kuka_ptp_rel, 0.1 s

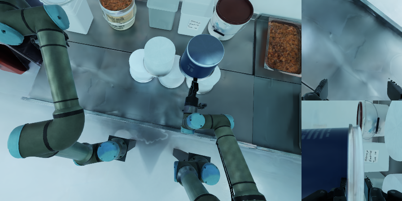R joints 100 -98 128 -28 100 91, 516 -123 299, 100 0 -3, -3 0 -100, 29. L joints 112 -76 56 -70 -90 -14, 483 640 454, 0 0 -100, -59 81 0, 88. Camera 136 73 1110, 24 5 -97, 20 -98 0

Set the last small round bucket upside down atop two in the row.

R: PTP_REL {A1 -0.15, A2 2.70, A3 0.90, A4 -3.59, A5 -0.15, A6 0.00}
R: GRIP(0.2)
